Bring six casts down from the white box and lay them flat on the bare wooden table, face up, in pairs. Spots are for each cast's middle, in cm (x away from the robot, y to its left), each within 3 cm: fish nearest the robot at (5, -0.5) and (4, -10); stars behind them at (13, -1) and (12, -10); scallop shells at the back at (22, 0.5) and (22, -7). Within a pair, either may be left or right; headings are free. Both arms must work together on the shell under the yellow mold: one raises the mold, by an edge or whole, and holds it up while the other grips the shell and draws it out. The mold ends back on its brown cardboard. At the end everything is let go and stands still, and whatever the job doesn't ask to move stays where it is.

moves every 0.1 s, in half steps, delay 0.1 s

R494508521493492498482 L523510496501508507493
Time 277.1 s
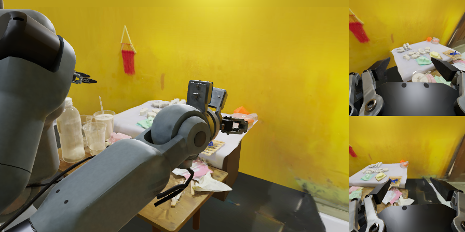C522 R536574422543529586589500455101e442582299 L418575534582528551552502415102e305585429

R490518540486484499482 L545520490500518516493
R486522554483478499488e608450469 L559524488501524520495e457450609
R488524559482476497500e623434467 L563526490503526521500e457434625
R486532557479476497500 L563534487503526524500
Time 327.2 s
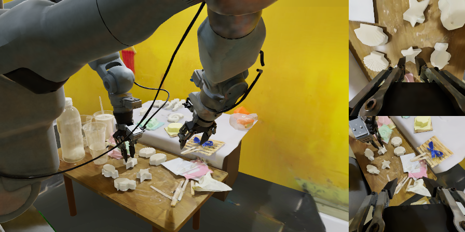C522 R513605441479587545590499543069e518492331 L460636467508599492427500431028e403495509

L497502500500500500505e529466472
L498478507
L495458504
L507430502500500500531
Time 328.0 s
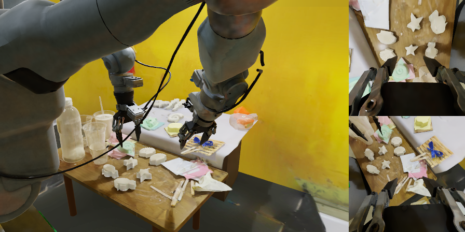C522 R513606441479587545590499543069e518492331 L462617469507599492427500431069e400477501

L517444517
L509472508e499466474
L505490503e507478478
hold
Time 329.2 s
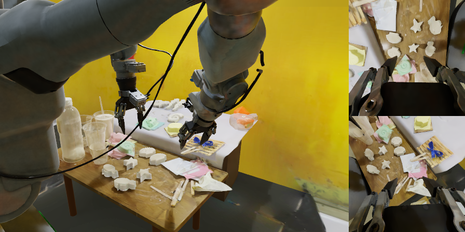C522 R513605441479587545590499543069e518492331 L464608471507599493427500432069e397469496

hold
hold
hold
hold
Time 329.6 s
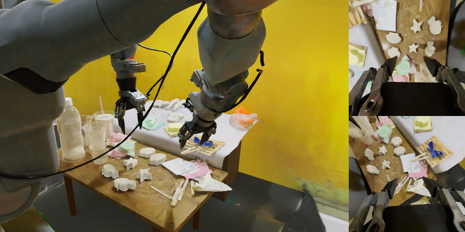C522 R513605441479587545590499543069e518492331 L464608471507599493427500432069e397468496

hold
hold
hold
hold
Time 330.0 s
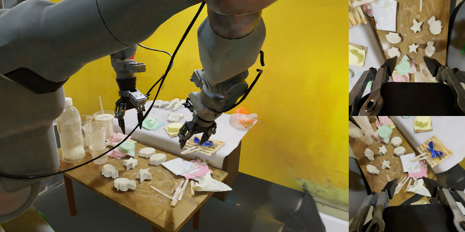C522 R513605441479587545590499543069e518492331 L464608471507599492427500432069e397468496

hold
hold
hold
hold
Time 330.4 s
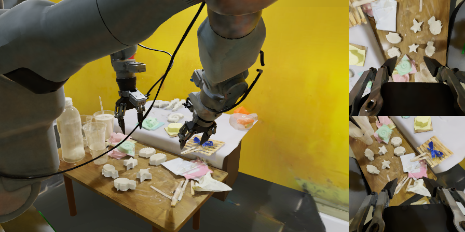C522 R513605441479587545590499543069e518492331 L464608471507599492427500432069e397468496

done
